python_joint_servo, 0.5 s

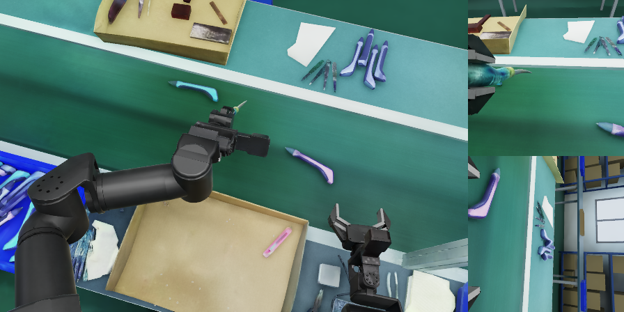R joints 18 -9 1 -107 -9 10 5, 462 -223 119, 95 16 -26, 16 -99 -2, 107. L joints -58 38 -78 -103 -21 64 -37, 582 160 176, 67 0 -74, -74 -2 -67, 28. Camera 155 24 1108, 33 9 -94, 27 -96 0
right.servo_j([0.308, -0.165, 0.025, -1.868, -0.155, 0.170, 0.089])
right.gripper.move(0.107)
left.servo_j([-1.005, 0.661, -1.368, -1.804, -0.360, 1.118, -0.641])
left.gripper.move(0.028)

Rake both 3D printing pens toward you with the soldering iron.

left.servo_j([-1.034, 0.690, -1.321, -1.698, -0.317, 1.063, -0.665])
left.gripper.move(0.000)
